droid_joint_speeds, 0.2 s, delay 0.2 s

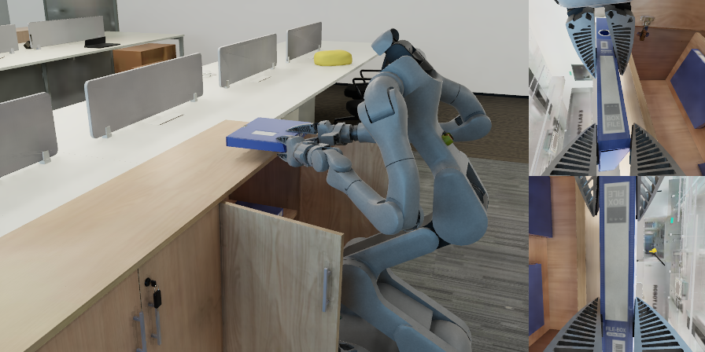R joints -116 -21 2 -156 -79 -18 7, 405 -253 477, 99 0 -16, 16 0 99, 44. L joints 78 25 30 -144 84 -3 -26, 401 -121 476, 72 -68 -15, -11 10 -99, 45. Camera -249 1665 1056, 35 -87 -34, -93 -37 0

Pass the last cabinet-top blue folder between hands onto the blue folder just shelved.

[0.00, 0.00, 0.00, 0.00, 0.00, 0.00, 0.00, 1.00, 0.00, 0.00, 0.00, 0.00, 0.00, 0.00, 0.00, 0.90]
